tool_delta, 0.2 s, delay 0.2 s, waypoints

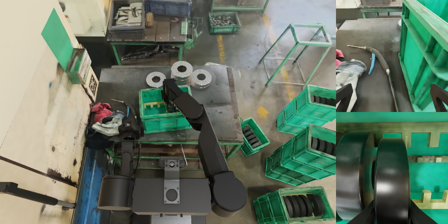R 12 1087 713, 2 99 -14, -99 0 -12, 31. L -212 1093 564, 2 35 94, 100 2 -2, 99. Camera 1245, 0 86 51, 100 0 0

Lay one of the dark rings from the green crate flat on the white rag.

R498501482500500500469 L500500500500500500501
